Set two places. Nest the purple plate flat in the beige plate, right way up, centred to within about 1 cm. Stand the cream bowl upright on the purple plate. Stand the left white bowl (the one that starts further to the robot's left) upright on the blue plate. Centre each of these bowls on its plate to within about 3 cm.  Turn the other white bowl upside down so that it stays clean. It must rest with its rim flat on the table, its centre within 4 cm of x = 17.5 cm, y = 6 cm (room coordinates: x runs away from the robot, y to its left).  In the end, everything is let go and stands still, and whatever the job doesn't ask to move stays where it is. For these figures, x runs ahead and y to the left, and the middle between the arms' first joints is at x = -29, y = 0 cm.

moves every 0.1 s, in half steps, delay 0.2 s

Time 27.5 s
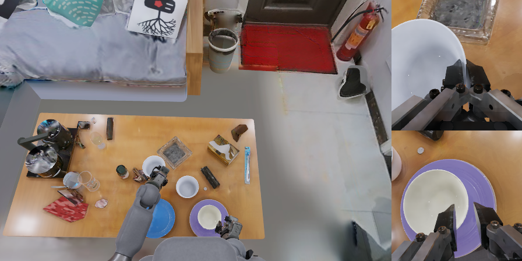C563 R540849305497587549595517474023e613768213 L465857372513576564583527451005e431792238

L502496502
L502496502
L502494502
L502494502
L500496504
L500496504
L500496502
L500496502
L500496504
L500496504
L500496504
L500496504
L500496504
L500496502
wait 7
L499502488
L501502476
L504504450
L502504434
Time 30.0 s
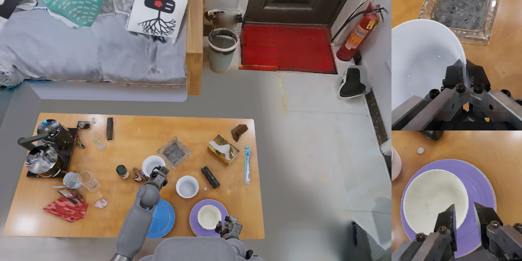C563 R540849305497587549595517474023e613768213 L466856371513575564583527452005e431792236

L501504440
L501504440
L502500436
L502506430
L502504430
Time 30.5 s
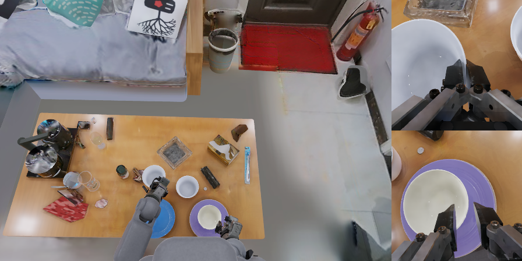C563 R540849305497587548595517474023e613768213 L467857356513575565583527452005e431790223

L501502428
L502504430498500502496
L502504430
L505504426
L505506426
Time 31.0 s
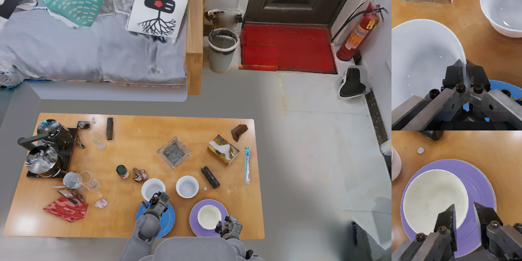C563 R540849305497587548595517474023e613768213 L467858339512576564583528452005e430785207

L505508426
L504506428
L504508428
L505520442
L503530458
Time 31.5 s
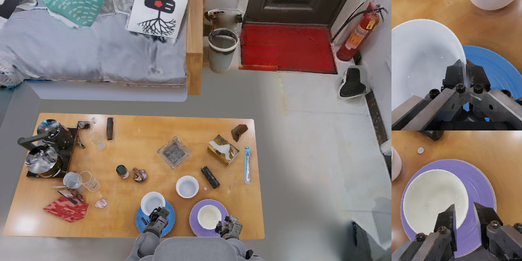C563 R540849305497587548595517474023e613768213 L468859321512576564583528452005e429778193

L502534466
L503530472
L505524478
L502520484
L501520488e489500505
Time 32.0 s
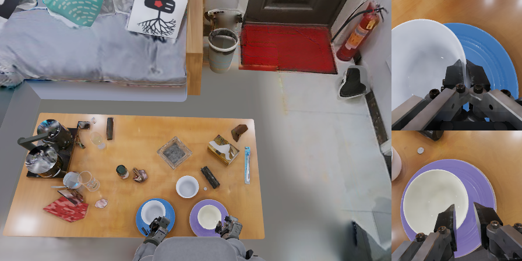C563 R540849305497587548595517474023e613768213 L469864313512576564583528452005e429774187

L501518492e487502509
L503518492
L501516494
L501518492
L500512496
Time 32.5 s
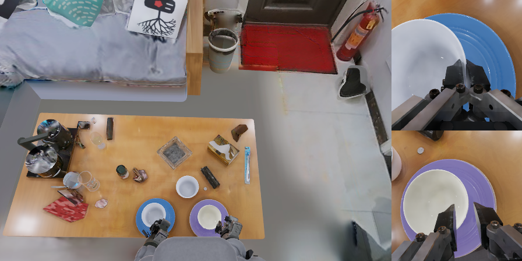C563 R540849305497587548595517474023e613768213 L469868311512576564583528452005e428774187

L502506496
L502504496
L502504496e491502505
L502504496e491502507
L502504496
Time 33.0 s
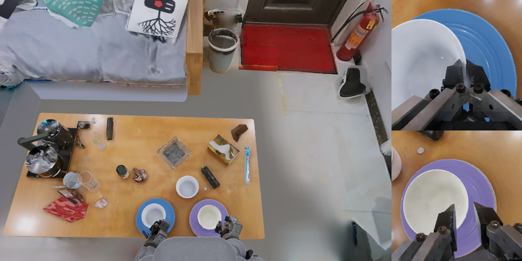C563 R540849305497587548595517474023e613768213 L469870311512576564583528452005e428774188

L502504496
L500504496
L500504496
L500504498
L500504498
L500504496
L500504496
L500504496
L500504496
L500504496
L500504496
L500504496
L500504496
L500504498
hold
R493502509500500500507 L500502496498500500520
R485506520502500500507 L500502496498500500520
R469510541506502503505 L497488490498500500516
R457514553508502503500 L496476483500500500506
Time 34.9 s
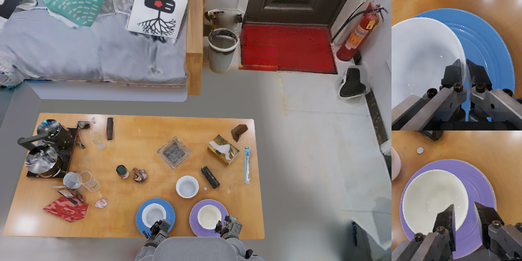C563 R540849306498587549595517474027e612770214 L469870310512576564583528452012e427774188

R460512550506500503500 L496472485
R460514550506500503500 L494464481
R457516557507502505500 L491452475
R453516557507502505500 L491448473
R457514559508502503500 L494454485
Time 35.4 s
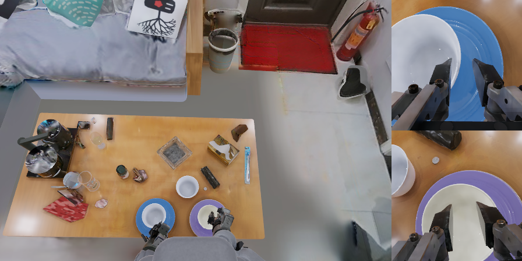C563 R531853317496585553594520474030e603778220 L469865305512577563583527451023e425770184

R455516559508500503500 L495456495
R455514559508500503500 L496458502
R457514553506502503500 L498468504
R462512548506502503500 L498478504
R469510541506500503500 L498484504
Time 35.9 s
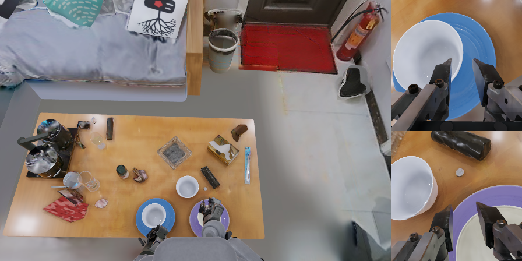C563 R521857331495581558594524474030e593785228 L468855301512577563583527451023e423764179

R474508533 L498486504e513496491
R479506526504500502500 L498488504e515498490
R484502516 L498490504
R488502513 L498492504
R488500515 L500494504
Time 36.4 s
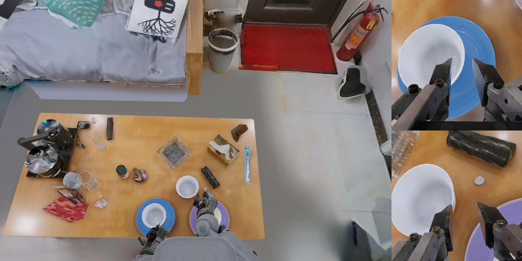C563 R515859339494579561593527475030e586789233 L468853301512577563583527451023e424763178

R486500516502500500500 L500496504
R486502512504500502500 L500494504
R486502512 L500494504
R488504513 L500496504e515500494
R489500511 L500496504e517500494
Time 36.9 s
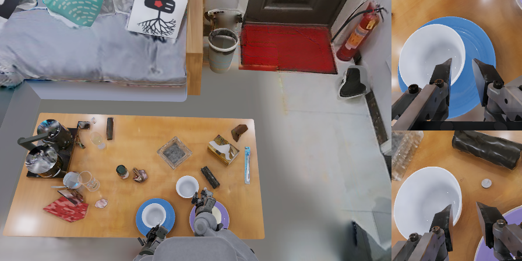C563 R513860342494578562593528475030e584789235 L467853301512577563583527451023e424763177

R493498507e504500517 L498496504
R496498504e507498513 L498496504
L500496502
L500496502
L500496504
